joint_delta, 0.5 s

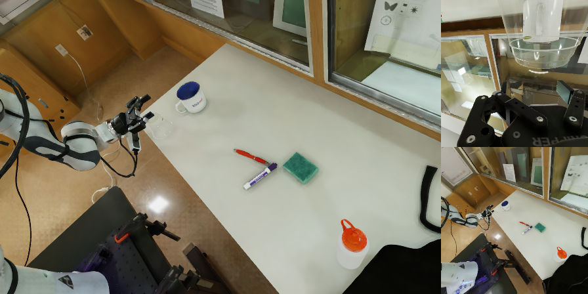R joints 69 68 -3 -91 -88 82 161, 479 401 139, 88 -44 16, 44 90 6, 88. Camera 386 -393 700, 17 60 -78, 70 -63 -33

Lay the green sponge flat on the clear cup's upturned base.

R640331274283662775549501
